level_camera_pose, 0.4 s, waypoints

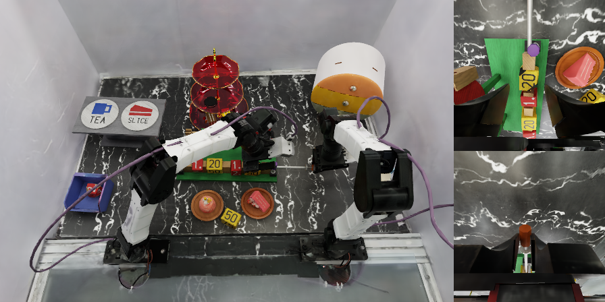R 293 892 454, 19 98 -1, -3 -1 -100, 20. L 77 848 459, 42 90 8, -2 10 -100, 66. Camera 940, -2 86 51, 100 2 0
R573723364519598499497499400020 L519712365542590508498510400066

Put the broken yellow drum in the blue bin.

R573723364519598499497499400008 L518713365539592508497509400066
